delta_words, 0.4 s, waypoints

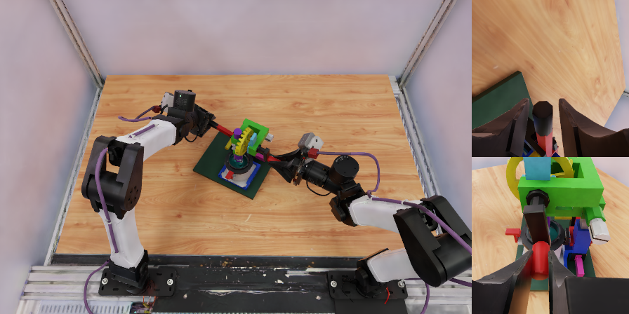R 90 781 460, -87 -1 50, 50 -3 86, 17. L -104 856 656, 17 68 71, 49 -69 54, 32. Camera 954, -2 86 52, 100 2 0

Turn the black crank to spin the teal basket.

R down 1 away 1 tipaway 0 open 16 L tipaway 0 open 1
